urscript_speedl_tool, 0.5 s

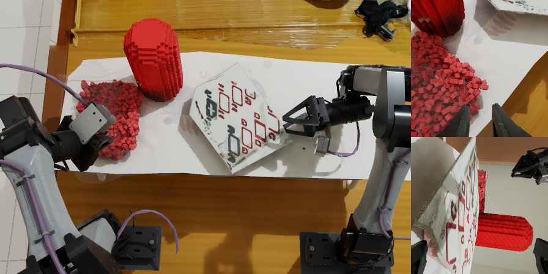R 191 842 329, -98 15 -15, -14 -99 -7, 89. L -228 760 266, 48 77 42, 67 -1 -75, 19. Camera 933, -1 94 33, 100 1 0

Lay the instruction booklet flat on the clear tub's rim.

speedl(in_tool([-0.007, 0.004, -0.068, 0.00, -0.20, 0.03]), a=5) # right
rq_move(0) # right
speedl(in_tool([0.000, 0.000, 0.000, 0.00, 0.00, 0.00]), a=5) # left
rq_move(202) # left
